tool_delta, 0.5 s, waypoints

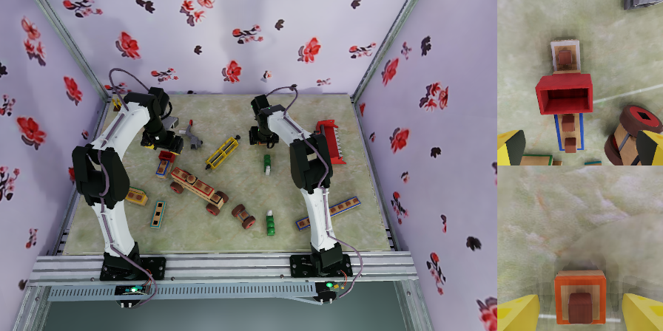R 77 893 609, -4 97 25, 99 1 11, 57. L -281 803 506, 2 100 1, 97 -2 -24, 78. Camera 912, 2 88 48, 100 -2 0

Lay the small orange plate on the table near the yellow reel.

R500500502500500499499 L500490516504498495500
